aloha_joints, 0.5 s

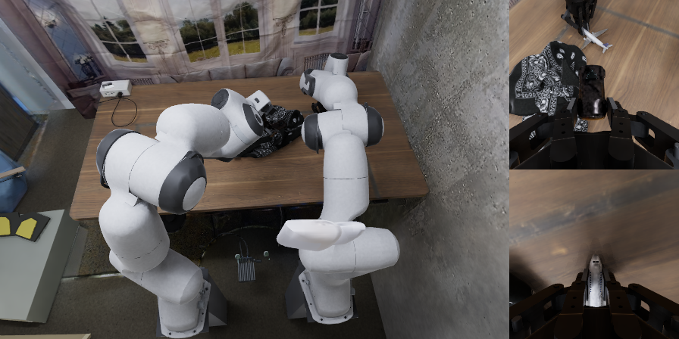R joints -1 54 -14 -74 14 120 -45, 698 -380 27, -13 4 -99, -30 -95 0, 14. L joints -32 8 -3 -129 -58 162 34, 519 -108 218, 28 -52 -81, -88 -47 0, 34. Camera -200 2 1129, 51 -3 -86, -8 -100 -1
[-0.562, 0.145, -0.056, -2.258, -1.018, 2.834, 0.601, 0.40, -0.018, 0.951, -0.239, -1.300, 0.246, 2.088, -0.792, 0.17]

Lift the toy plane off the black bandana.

[-0.721, 0.378, -0.005, -2.058, -0.858, 3.008, 0.221, 0.00, -0.022, 0.847, -0.256, -1.364, 0.232, 2.043, -0.784, 0.00]
